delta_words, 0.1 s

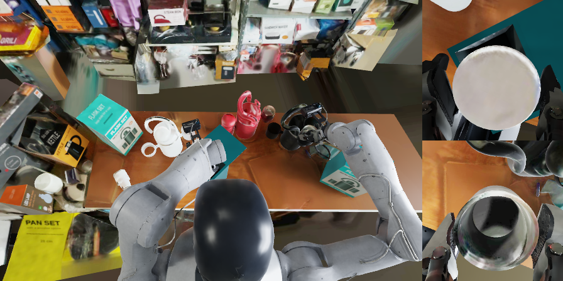R 390 888 429, -19 88 44, 92 0 39, 72. L -62 936 397, -19 85 49, 94 1 34, 76. Camera 1272, -1 91 41, 100 1 0

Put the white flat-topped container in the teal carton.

R right 0 tipaway 0 close 41 L right 3 down 4 near 6 tipaway 2 close 41
